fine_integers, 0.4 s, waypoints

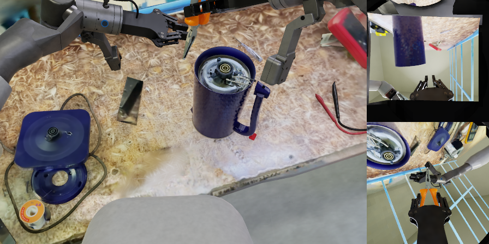R 509 -38 376, 36 74 -57, -62 65 44, 56. L 575 -10 259, 16 -93 -34, 99 17 -1, 15. Camera 19 6 803, 52 -2 -85, 0 -100 3
50897,-3770,37630,-6328,22518,9154,5565,57468,-989,25852,13064,15600,-9232,1474

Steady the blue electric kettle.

50698,-3131,37539,-5417,22838,9362,4855,56888,1015,26474,12846,15714,-9091,1622
